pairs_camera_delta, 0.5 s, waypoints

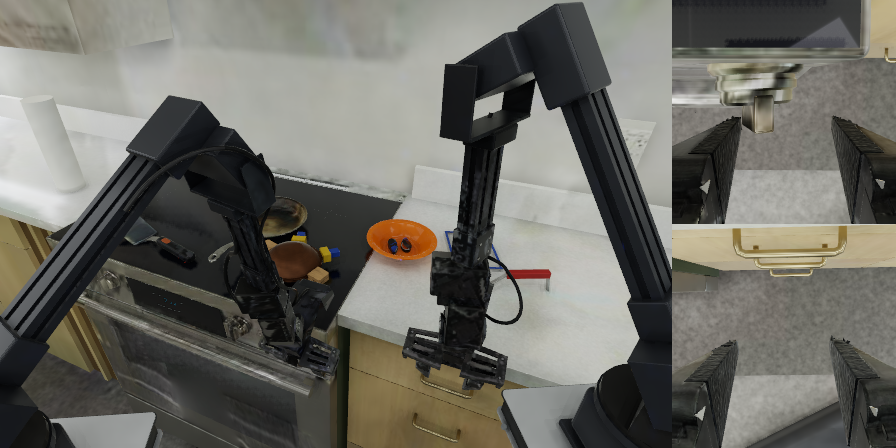R 184 257 665, 14 58 80, 92 22 -33, 54. L -55 285 791, 15 55 82, 92 21 -32, 54. Camera 596, 0 -84 -54

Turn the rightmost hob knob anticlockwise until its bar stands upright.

R: position x=+2 y=+4 z=-2 rotation rx=-0.8 ry=+0.3 rz=-0.3 | L: position x=+12 y=+0 z=-1 rotation rx=+0.3 ry=+0.3 rz=-0.2 grip=+1
